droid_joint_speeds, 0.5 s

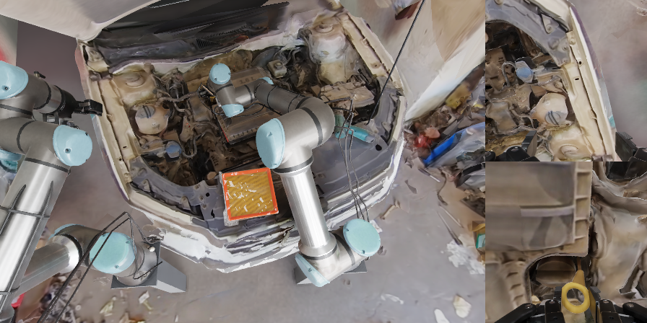R joints 115 -46 74 -150 -93 4, 734 91 123, 51 19 -84, -34 94 0, 34. L joints 73 -125 112 -104 -81 -17, 380 456 416, 47 2 -88, -4 100 0, 87. Camera -192 -3 1046, 51 -3 -86, -6 -100 0

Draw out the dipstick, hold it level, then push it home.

[0.00, 0.00, 0.00, 0.00, 0.00, 0.00, 1.00, 0.00, 0.00, 0.00, 0.00, 0.00, 0.00, 0.00]
